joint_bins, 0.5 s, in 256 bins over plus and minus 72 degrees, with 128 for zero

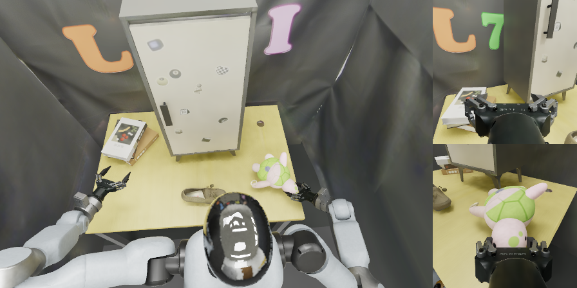R joints -107 47 56 102 23 -10 -48, 359 -369 86, 65 50 -57, 61 -79 0, 69. L joints 49 32 43 -111 -99 -40 28, 421 452 333, 89 -38 -27, -39 -92 0, 101. Camera -96 38 1315, 53 -3 -85, -8 -100 -2

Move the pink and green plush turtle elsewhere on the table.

128 130 124 124 125 134 129 72 128 128 128 128 128 128 128 254
